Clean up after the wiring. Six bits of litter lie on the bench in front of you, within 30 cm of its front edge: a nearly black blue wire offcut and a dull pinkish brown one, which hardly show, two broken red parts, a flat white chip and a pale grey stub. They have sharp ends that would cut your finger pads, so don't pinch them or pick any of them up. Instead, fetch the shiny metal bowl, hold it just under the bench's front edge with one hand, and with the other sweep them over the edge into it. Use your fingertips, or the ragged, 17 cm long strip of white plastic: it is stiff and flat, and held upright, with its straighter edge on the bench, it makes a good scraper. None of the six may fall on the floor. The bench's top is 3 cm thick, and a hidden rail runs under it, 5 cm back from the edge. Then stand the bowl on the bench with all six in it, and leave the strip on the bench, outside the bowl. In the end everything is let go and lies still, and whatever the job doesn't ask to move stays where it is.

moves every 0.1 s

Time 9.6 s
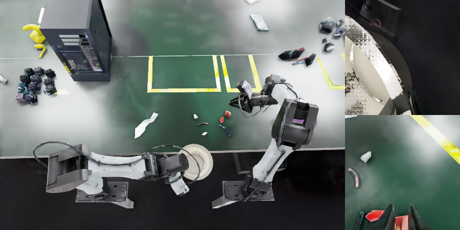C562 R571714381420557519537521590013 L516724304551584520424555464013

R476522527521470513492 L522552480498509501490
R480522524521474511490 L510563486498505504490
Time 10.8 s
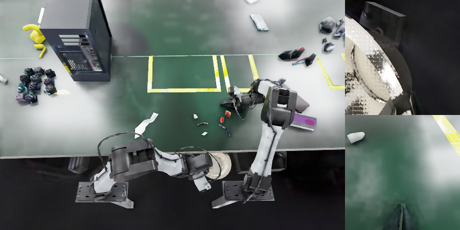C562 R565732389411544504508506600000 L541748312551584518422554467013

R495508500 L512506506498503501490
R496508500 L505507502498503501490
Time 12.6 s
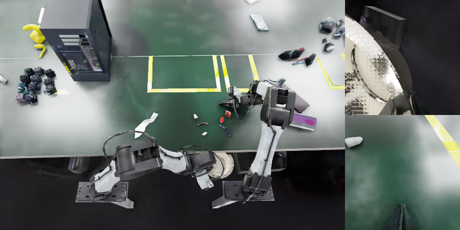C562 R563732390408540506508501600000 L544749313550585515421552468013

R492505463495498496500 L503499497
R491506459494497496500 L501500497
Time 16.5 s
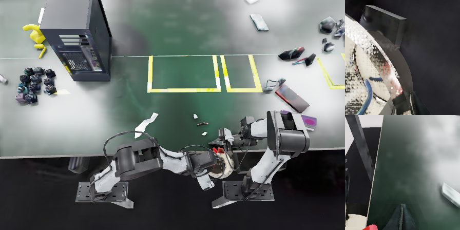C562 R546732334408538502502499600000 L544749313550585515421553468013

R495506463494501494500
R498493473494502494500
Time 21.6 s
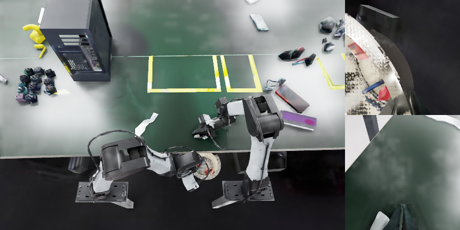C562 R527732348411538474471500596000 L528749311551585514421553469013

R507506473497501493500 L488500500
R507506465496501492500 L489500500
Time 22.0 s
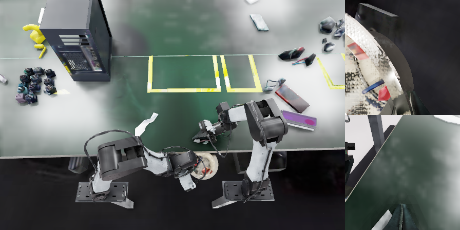C562 R527732340411538474471498596000 L525749311551585515421553468013

R507506461495501492500
R507506461495501492500
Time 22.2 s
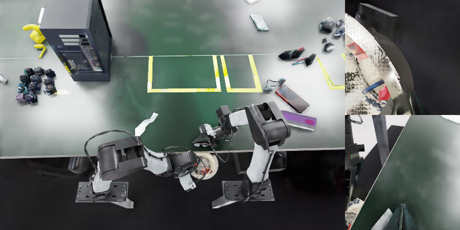C562 R527732335411538474471499596000 L525749311551585515421553468013

R507506462495501492500
R507506462495501492500
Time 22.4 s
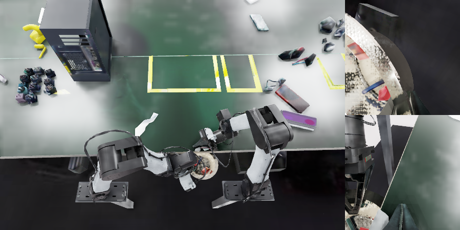C562 R527732331412539474471499596000 L525749311551585515421553468013

R507506463495501493500
R507493473495501493500
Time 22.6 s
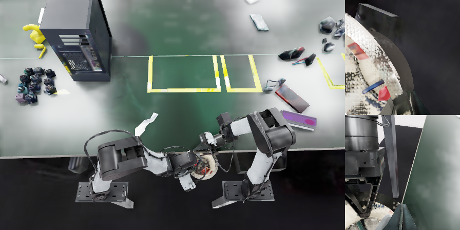C562 R528732326412539473470500595000 L525749311551585515421553468013

R507479483495502493500
R510460497499503495514
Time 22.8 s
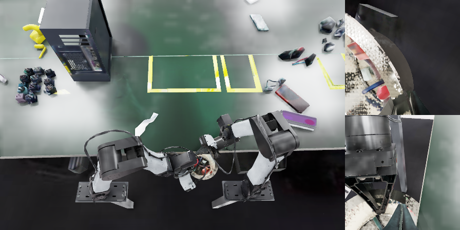C562 R530731321416545470470509595002 L525749311551585514421553469013

R510441509502504500506
R521443530507513504509
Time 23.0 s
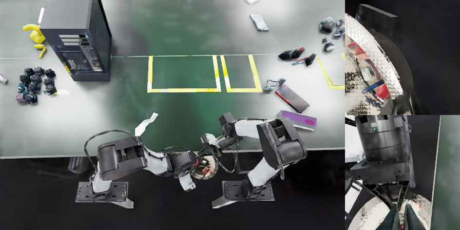C562 R532724321418548469472514595008 L525749311551585514421553469013

R533453546511522505506
R549466551509529504520
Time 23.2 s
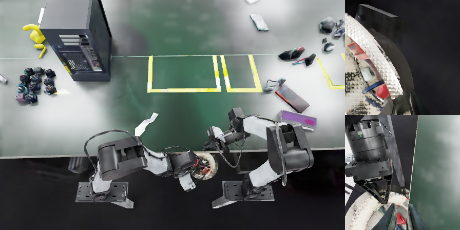C562 R539720328415549482485511598017 L525749311551585514421553469013

R557471553508532503515
R562473557510533502521
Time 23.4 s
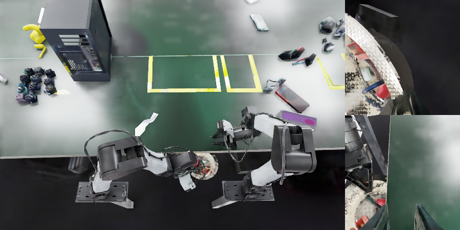C562 R549719337414551498504510599031 L525749311551585514421553469013

R563472556510533501515
R561472553509531501520
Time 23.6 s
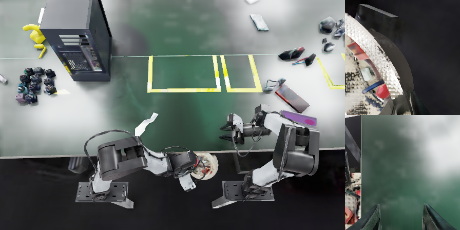C562 R557718343415552511517508598041 L525749311551585514421553469013

R559472551507531502513
R547474541505526503512
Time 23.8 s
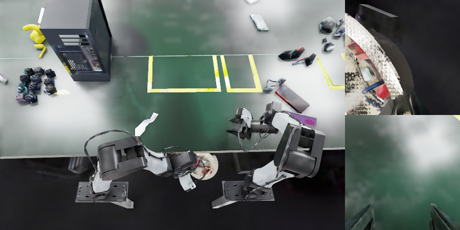C562 R569716354421554530536501593055 L525749311551585514421553469013

R536476530502521505506
R519479516501513506500
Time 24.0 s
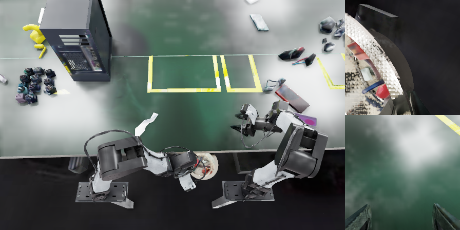C562 R574716358424554536544501590059 L525749311551585514421553469013

R510480510502508506500
R505480506503505505500
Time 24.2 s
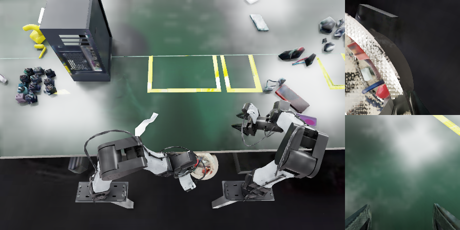C562 R575716358425555537546503589059 L525749311551585514421553469013

R504480506504504505500
R504480506505504505500
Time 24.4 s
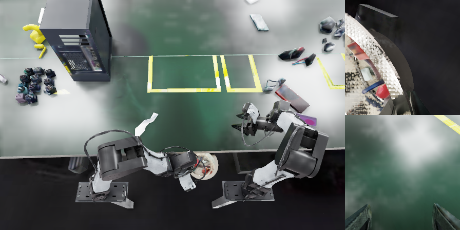C562 R575716358425555537547504588059 L525749311551585514421553469013

R504480506505503505500
R502480505505502504500
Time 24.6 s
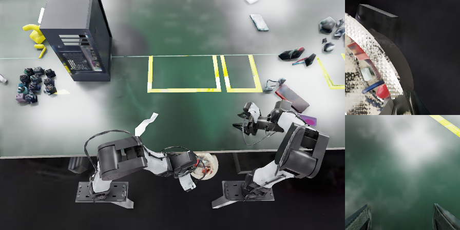C562 R576715359426555539549504587059 L525749311551585514421553469013

R499482504505501504500
R498487502504500503500
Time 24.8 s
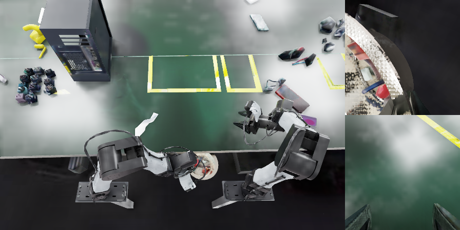C562 R576712360425552541549502587059 L525749311551585514421553469013

R498493500502500502500
R499497500
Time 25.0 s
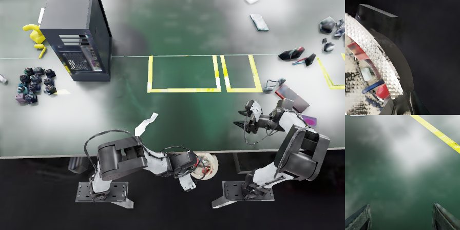C562 R576711360424550542549501587059 L525749311551585514421553469013

hold
hold
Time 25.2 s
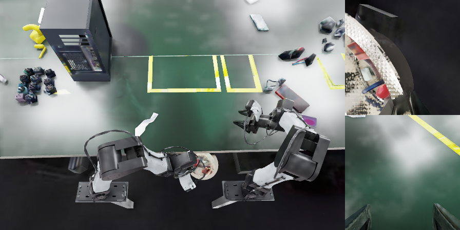C562 R576711360424550542549501587059 L525749311551585514421553469013

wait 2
L497502488501499499490
L494504476
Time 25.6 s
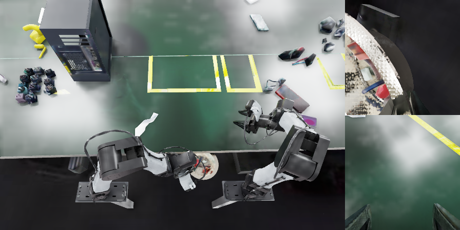C562 R576711360424550542549501587059 L525750310552584515422554469013

L489503465502499499490
L489497459502499497490
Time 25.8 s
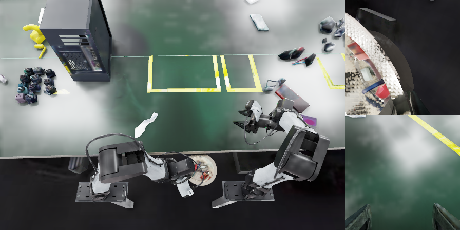C562 R576711360424550542549501587059 L523751303552584514421554471013

L494472474502497496490
L498452489502496497490
